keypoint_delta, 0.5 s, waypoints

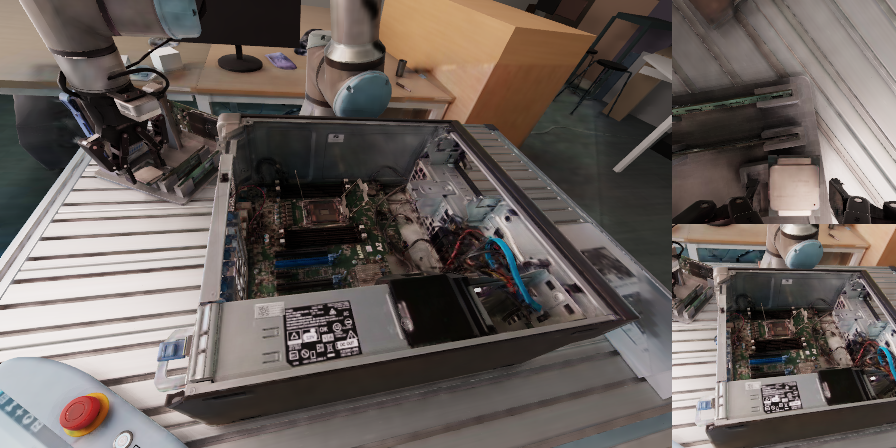R -333 375 431, 0 100 0, -44 0 -90, 58. Camera 410, 10 75 66, 99 -13 0

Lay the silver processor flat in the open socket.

R500505500483500464517500537
